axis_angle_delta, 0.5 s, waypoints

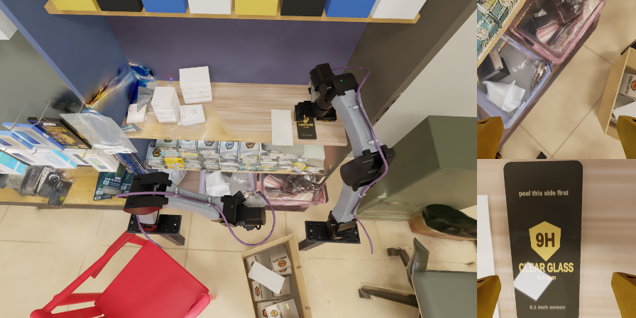R 375 -246 741, 25 2 -97, 4 -100 -1, 88. L 70 -22 547, 44 -30 -84, -76 -63 -17, 90. Camera -187 8 1464, 46 2 -89, 5 -100 0

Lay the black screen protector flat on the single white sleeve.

right position: 0.0 0.4 0.1; rotation: -0.49 0.87 -0.01 1.3; gripper: 8.8
left position: 6.2 5.2 7.1; rotation: -0.06 -0.24 0.97 19.1; gripper: 9.0
